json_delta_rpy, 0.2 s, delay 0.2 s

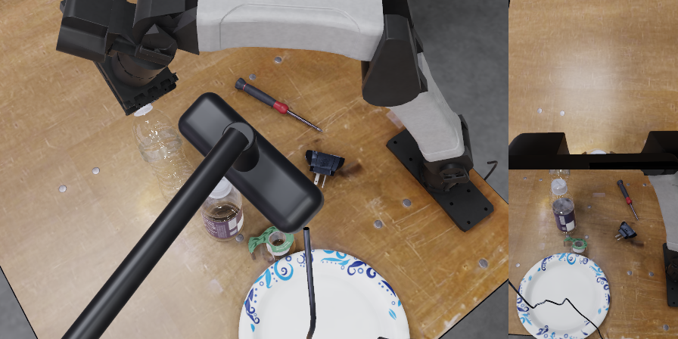R 369 -314 176, 12 -50 -85, -99 -6 -11, 24. Camera 456 94 821, -23 -33 -92, -81 58 0

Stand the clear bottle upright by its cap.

{"arm": {"position": {"x": 3.0, "y": 12.8, "z": 10.3}, "rotation": {"roll": -7.3, "pitch": 0.2, "yaw": 4.2}, "grip": 0.18}}
